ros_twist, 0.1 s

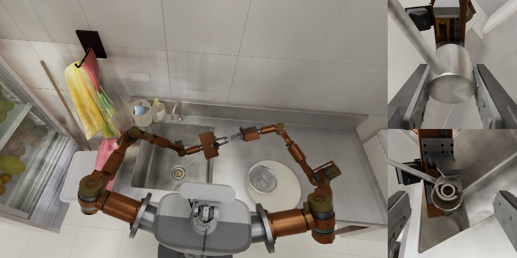R 516 -168 535, -15 93 -34, 74 -12 -67, 51. L 505 -124 518, 34 -93 15, -65 -35 -67, 23. Camera -187 35 1641, 56 3 -83, 9 -100 2

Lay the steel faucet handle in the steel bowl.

right_twist: {linear: {x: -0.008, y: 0.018, z: -0.001}, angular: {x: 0.00, y: 0.00, z: 0.00}}
right_gripper: {position: 0.051}
left_twist: {linear: {x: -0.001, y: -0.021, z: -0.001}, angular: {x: -0.02, y: -0.10, z: -0.03}}
left_gripper: {position: 0.000}
